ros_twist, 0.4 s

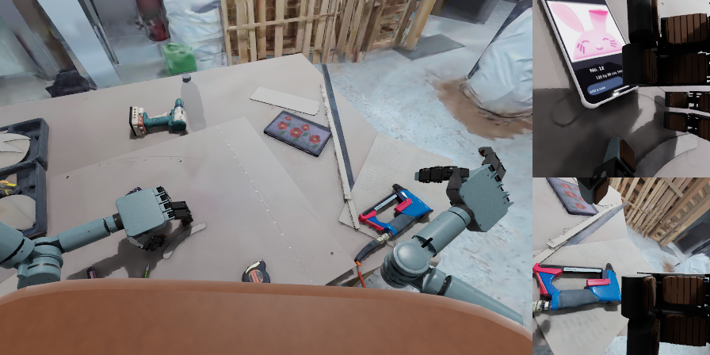R 464 -444 207, 63 23 -74, -26 96 8, 145, tips -79 -43 124, -125 -204 92, -100 -217 86, -14 -82 61, 5 -92 53. L 385 260 14, 11 9 -99, 81 -59 4, 57, tips -75 72 109, -82 138 115, -59 152 113, -12 82 61, 8 92 53. Base. Camera 60 -2 688, 61 -1 -79, 3 -100 3

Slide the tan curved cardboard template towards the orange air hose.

right_twist: {linear: {x: 0.000, y: 0.000, z: 0.000}, angular: {x: 0.00, y: 0.00, z: 0.00}}
right_gripper: {position: 0.145}
right_thumb: {thumb_x: 0.000, thumb_y: 0.000, thumb_z: 0.000}
right_index: {index_x: 0.000, index_y: 0.000, index_z: 0.000}
right_middle: {middle_x: 0.000, middle_y: 0.000, middle_z: 0.000}
right_ring: {ring_x: 0.000, ring_y: 0.000, ring_z: 0.000}
right_little: {little_x: 0.000, little_y: 0.000, little_z: 0.000}
left_twist: {linear: {x: -0.027, y: -0.021, z: 0.003}, angular: {x: 0.00, y: 0.00, z: 0.04}}
left_gripper: {position: 0.060}
left_thumb: {thumb_x: 0.000, thumb_y: 0.000, thumb_z: 0.000}
left_index: {index_x: 0.000, index_y: 0.000, index_z: 0.000}
left_middle: {middle_x: 0.000, middle_y: 0.000, middle_z: 0.000}
left_ring: {ring_x: 0.000, ring_y: 0.000, ring_z: 0.000}
left_little: {little_x: 0.000, little_y: 0.000, little_z: 0.000}
cmd_vel: {linear: {x: 0.000, y: 0.000}, angular: {z: 0.000}}
